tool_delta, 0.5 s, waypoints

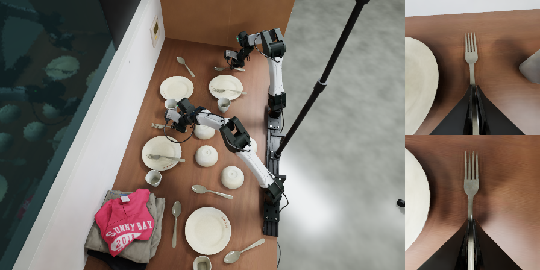R 189 1228 1261, -46 89 1, 4 1 100, 10. L -159 1226 808, -65 75 13, 21 0 98, 11. Camera 1252, 0 85 53, 100 0 0

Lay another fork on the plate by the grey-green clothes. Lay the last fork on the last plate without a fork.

R623475493496497501490 L587404427502499500489
